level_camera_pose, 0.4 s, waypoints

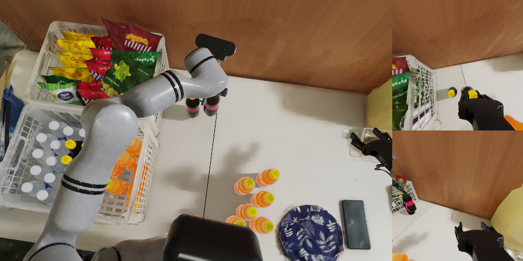R 494 743 219, -15 57 81, 98 -3 20, 64. L 54 758 370, 12 94 32, 94 0 -35, 28. Camera 1008, 0 95 30, 100 0 0
R624686305485557581598497520064 L513689342512594532594500465028

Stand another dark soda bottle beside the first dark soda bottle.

L514700345512594532594500465000
